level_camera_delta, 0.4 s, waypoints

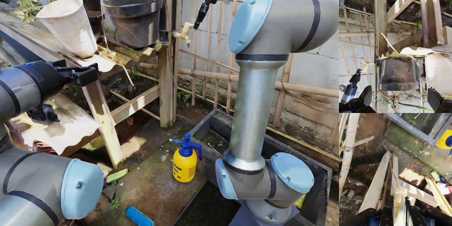R 132 228 931, -36 93 9, -18 3 -98, 17. L -235 203 435, 18 19 97, -98 -5 19, 88. Camera 961, 0 65 76, 100 0 0

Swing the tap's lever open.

R501499515508469498501 L500500500500500500500
